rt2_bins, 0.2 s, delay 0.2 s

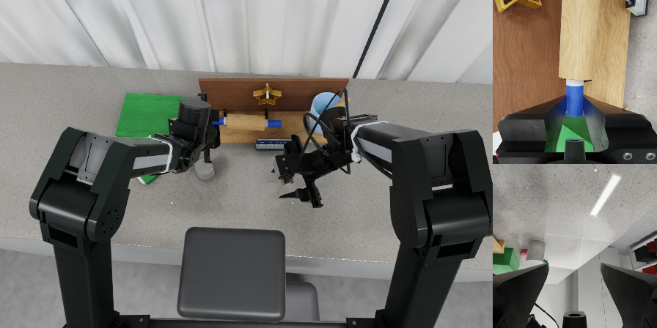R 322 -79 117, -16 69 -71, -97 -23 0, 64. L 500 81 96, 69 -22 -69, -71 1 -70, 19. Camera 90 -10 814, 37 2 -93, 0 -100 -2

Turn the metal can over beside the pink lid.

0 128 128 128 128 128 128 61 133 129 125 121 128 129 236
